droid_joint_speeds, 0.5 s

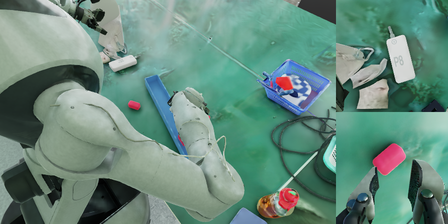R joints -34 -44 7 -102 -79 -20 51, 445 -145 77, 51 14 -85, 84 10 53, 37. L joints 103 -68 -136 -113 33 -49 -66, 351 445 247, 74 -31 -59, -39 -92 0, 121. Camera 3 -475 847, 36 45 -82, 78 -62 0

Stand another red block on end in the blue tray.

[0.54, 0.01, -0.67, 0.00, -1.34, -0.80, -0.94, 0.70, 0.00, 0.00, 0.00, 0.00, 0.00, 0.00, 0.00, 0.00]
